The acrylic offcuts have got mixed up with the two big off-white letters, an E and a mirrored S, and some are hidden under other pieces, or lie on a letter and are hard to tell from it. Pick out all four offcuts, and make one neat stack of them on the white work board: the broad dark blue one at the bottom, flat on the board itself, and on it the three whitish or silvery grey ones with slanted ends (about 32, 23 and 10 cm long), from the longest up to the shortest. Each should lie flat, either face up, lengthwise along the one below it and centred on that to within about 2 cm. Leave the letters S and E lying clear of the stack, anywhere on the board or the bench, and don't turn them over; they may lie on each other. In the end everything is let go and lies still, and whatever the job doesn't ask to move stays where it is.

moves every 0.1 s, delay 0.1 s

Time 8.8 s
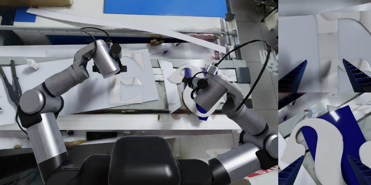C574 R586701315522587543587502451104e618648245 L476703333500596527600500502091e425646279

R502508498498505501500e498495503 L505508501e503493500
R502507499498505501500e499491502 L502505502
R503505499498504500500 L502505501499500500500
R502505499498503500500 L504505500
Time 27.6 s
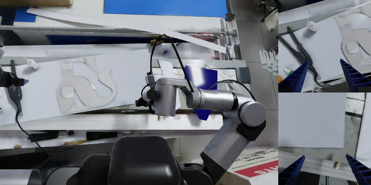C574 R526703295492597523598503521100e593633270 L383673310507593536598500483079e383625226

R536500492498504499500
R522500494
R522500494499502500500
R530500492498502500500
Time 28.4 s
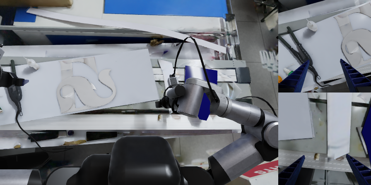C574 R550702290496598518599502512100e610632254 L383673310507593536598500483079e383625226

R536500492498504499500
R522500496
R522500495499503500500
R530500493498503500500
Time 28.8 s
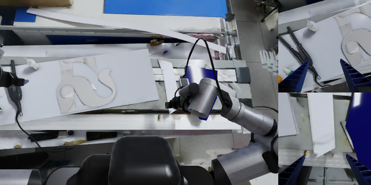C574 R561702288497599516600502508100e615630245 L383673310507593536598500483079e383625226

R536499492497505499500
R522500495498503499500
R524501495499503499500
R532501493498504499500
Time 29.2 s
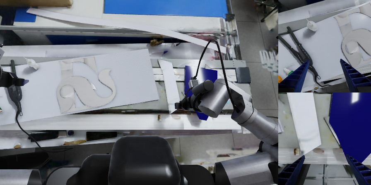C574 R572702286498599513600501503100e618628236 L383673310507593536598500483079e383625226

R537500492497505499500
R522500495498503500500
R519503496499503500500
R521505495499502500500
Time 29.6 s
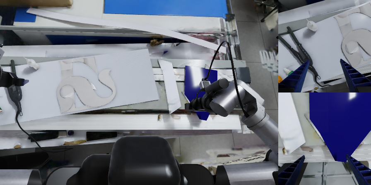C574 R584702284499599510600501499100e620626228 L383673310507593536598500483079e383625226

R523504494498503499500
R518503496
R510502497
R507504498
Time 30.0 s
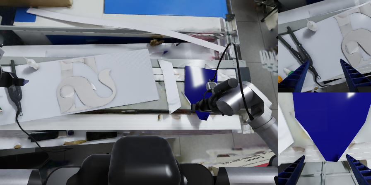C574 R591704283500600509600500497100e620625225 L383673310507593536598500483079e383625226

R507507498
R508507498499501500500
R507505498
R506504498
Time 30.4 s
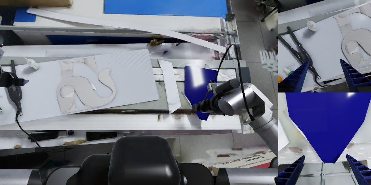C574 R593706282500600508600501496100e621625223 L383673310507593536598500483079e383625226

R506504498
R506505499
R506504499500501499500
R504502499
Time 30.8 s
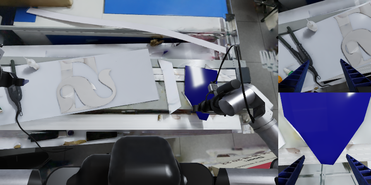C574 R595708282500600508600501495100e621625223 L383673310507593536598500483079e383625226

R502501499
R502501499
R502500499
hold
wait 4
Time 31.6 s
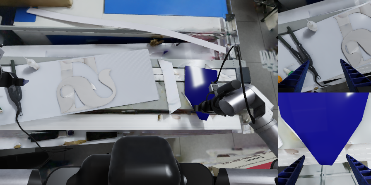C574 R596708282500600508600500494100e621625222 L383673310507593536598500483079e383625226

hold
R500503500
R500505501
R500506501
R499507501
R499507501
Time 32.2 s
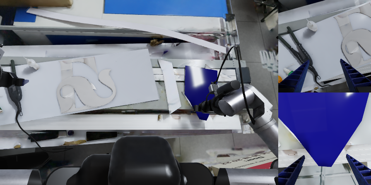C574 R596710282501600508600500495100e621625223 L383673310507593536598500483079e383625226

R499506501500501500500
R499506501
R498507501
R498507501
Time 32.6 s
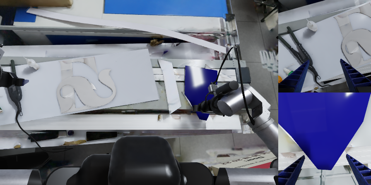C574 R597712282501600508600499494100e621626223 L383673310507593536598500483079e383625226

R498506501
R499506501
R499506501
R499504501500500501464
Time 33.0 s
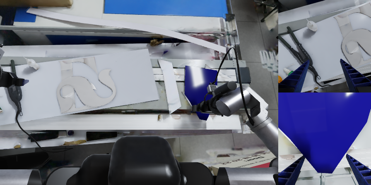C574 R597714283501600508600499494100e621627224 L383673310507593536598500483079e383625226

R498502501500500501464
R499501501500500500473
R499501501500501500473
R500500500500500500473
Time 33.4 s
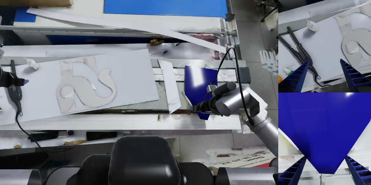C574 R597715283501600508600500494091e621627224 L383673310507593536598500483079e383625226

hold
hold
hold
R499493500498501503490
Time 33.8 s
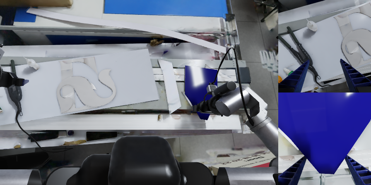C574 R597715283501600508600500494091e621627225 L383673310507593536598500483079e383625226

R498485500495501506490
R494483504495500505490
R488484506496499505490
R476488506498498504490
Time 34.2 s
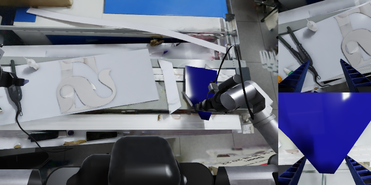C574 R595710282495600500600505494091e621627227 L383673310507593536598500483079e383625226

R468492507499497502490
R476496504499497501490
R476498503499497501490
R469498503499497501490
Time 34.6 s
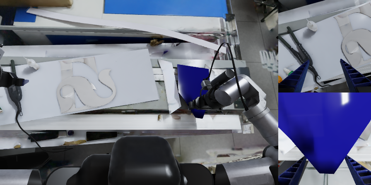C574 R585707283492600498600507496091e620629233 L383673310507593536598500483079e383625226

R469498503500495501490
R469498503500496500490
R465498504500496500490
R469498504500495501490
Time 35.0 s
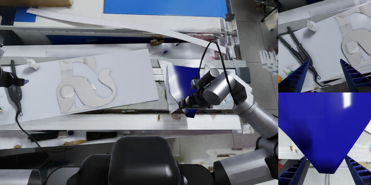C574 R573707284492600496600508501090e617631241 L383673310507593536598500483079e383625226

R471498503500496500490
R466499504500496500490
R469499503500495500490
R470498504500496500490
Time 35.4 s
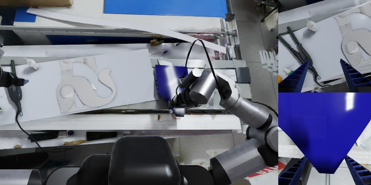C574 R560707285492600495599508506090e612634251 L383673310507593536598500483079e383625226

R466498505500496500490
R470499505501496500490
R472500506501497500490
R468500508500497500490
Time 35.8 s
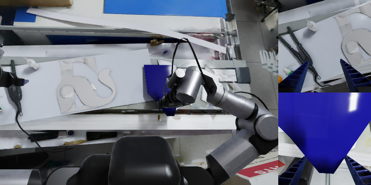C574 R547706286493600495599507512090e605636260 L383673310507593536598500483079e383625226

R471499507500497500490
R471500508501497499490
R468501510501496498490
R471500509500497499490
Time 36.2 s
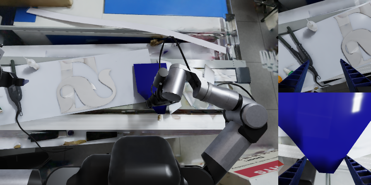C574 R535707288495600495598506517089e595637269 L383673310507593536598500483079e383625226

R474501512501498499490
R471502516501497499490
R479501511
R485502516502499499490
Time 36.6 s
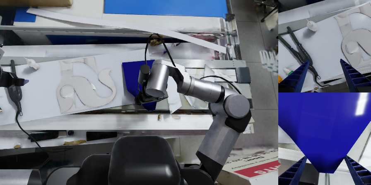C574 R524708293496600495597505522089e583638276 L383673310507593536598500483079e383625226

R484504520502499498490e477494508
R486502514e481492506
R491502514502501499490
R492504514
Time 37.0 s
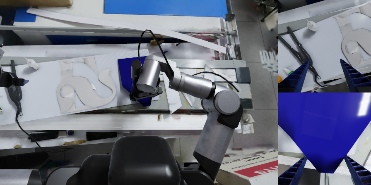C574 R518709299499600498597502523089e576637279 L383673310507593536598500483079e383625226

R491504513502500500490
R493502511
R495502509502500500490
R497503508
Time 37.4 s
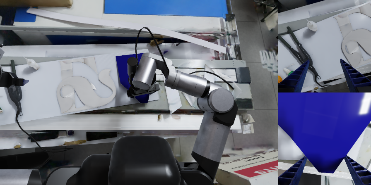C574 R516710303499600500597501523089e572637280 L383673310507593536598500483079e383625226

R497504506502500500490
R497504506e497495500
R497503505502500500490e496495500
R497502506
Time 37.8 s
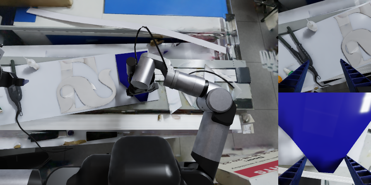C574 R515712305500600502597500524088e571637280 L383673310507593536598500483079e383625226

R497502504
R498501503
R499500502
hold
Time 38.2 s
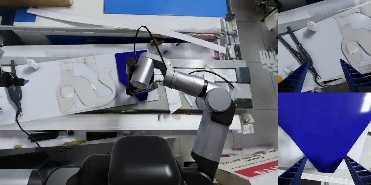C574 R515712306500600503597500524088e570637280 L383673310507593536598500483079e383625226

hold
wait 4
R499500500500500500517
R499500500500500500517
R500500500500500500513
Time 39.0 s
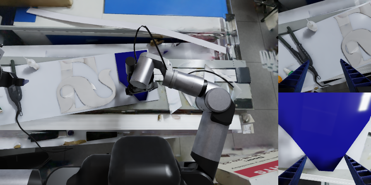C574 R514712307500600503597500524096e570637280 L383673310507593536598500483079e383625226

hold
hold
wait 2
R507485502501500500500
R513469504502500501500
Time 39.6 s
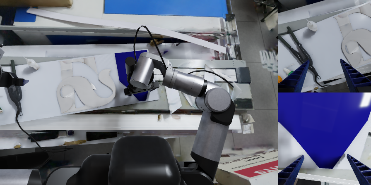C574 R515712307500600503597500523103e571636280 L383673310507593536598500483079e383625226

R523474506505500501500
R530487507506501501500
R525495505504501501500
R525498505504500501500
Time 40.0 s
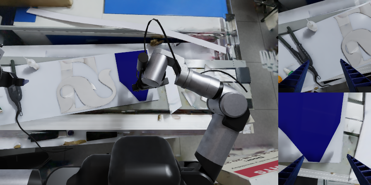C574 R525703311498599510598500521103e580632276 L383673310507593536598500483079e383625226

R530499507505500501500
R531499507505501501500
R529500506506501501500
R531502507506500501500
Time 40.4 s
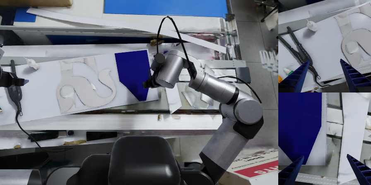C574 R537702315497598518598500520103e591631271 L383673310507593536598500483079e383625226

R527502505504500501500
R521504504503501501500
R517506503503500501500
R515506502
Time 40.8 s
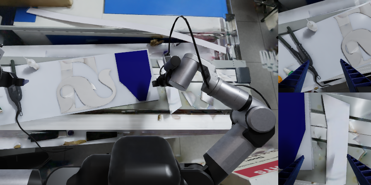C574 R547703318495597524598500518103e599631265 L383673310507593536598500483079e383625226

R511505501501500500500
R508506501
R506507499
R504507499
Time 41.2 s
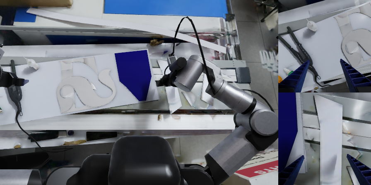C574 R551705319495596526598500518103e602632262 L383673310507593536598500483079e383625226

R504506499
R504506499
R504506500
R504506500501499500500
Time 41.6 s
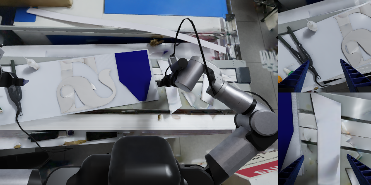C574 R553708320495596526598500518103e603633262 L383673310507593536598500483079e383625226

R503504499e504506498
R501502497
R499501498
hold
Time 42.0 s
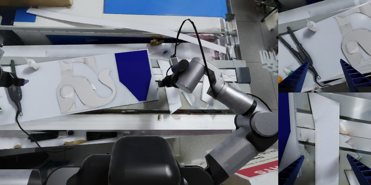C574 R554709320495596527598500518103e604635261 L383673310507593536598500483079e383625226

hold
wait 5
R500502500
R501504499
R501505499
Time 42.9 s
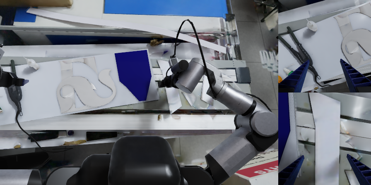C574 R554709319495596527598500519103e604635261 L383673310507593536598500483079e383625226

R501506499500501500500
R501507499
R501506499
R501506500
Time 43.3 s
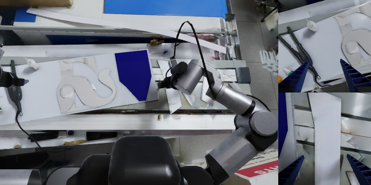C574 R554711319495596527598500518103e605636261 L383673310507593536598500483079e383625226

R501506501
R500505500
R500505500
R500506500
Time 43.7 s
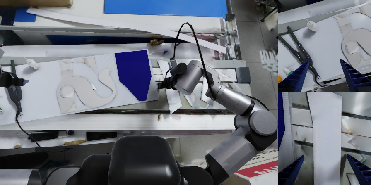C574 R554714319495596527598500518103e605637261 L383673310507593536598500483079e383625226

R500506500
R500500500
R500500500
hold
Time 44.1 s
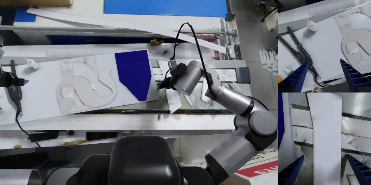C574 R554714319495596528598500518103e605637261 L383673310507593536598500483079e383625226

hold
R500501500500500500460
R500501500500500500460
R501501500500500500463
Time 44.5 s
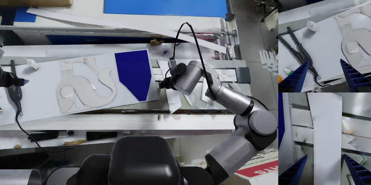C574 R554714319495596528598500519081e605637261 L383673310507593536598500483079e383625226

R501501500500500500480
R501501500500500500480
R501501500500500500480
R500495500
R500490500
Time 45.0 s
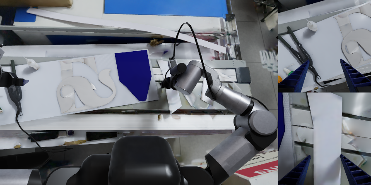C574 R554714319495596527598500519073e605636261 L383673310507593536598500483079e383625226

R501478501
R502469503
R501478504
R501492503
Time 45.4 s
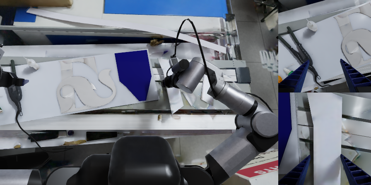C574 R554707319495596526598500519073e604634261 L383673310507593536598500483079e383625226

R501498501
R501498501
R501498501
R501498501
R501498501
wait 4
R486499505
R471499510
